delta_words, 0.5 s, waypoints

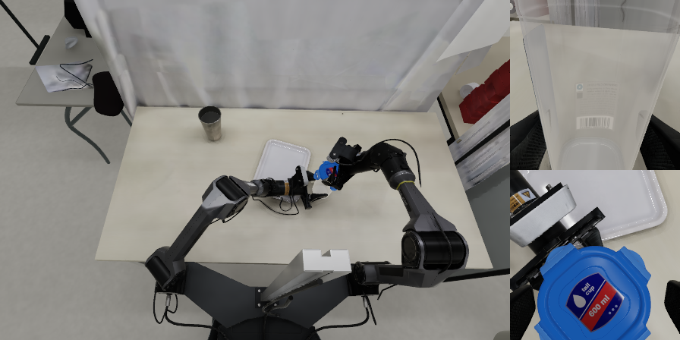R 265 784 404, -37 89 27, 54 -3 84, 99. L 256 915 399, 98 18 12, 12 -1 -99, 65. Camera 969, 1 89 46, 100 -1 0

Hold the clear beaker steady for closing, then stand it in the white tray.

R right 19 up 9 near 3 tipaway 2 ccw 32 tipright 24 open 1 L right 0 tipaway 0 close 13
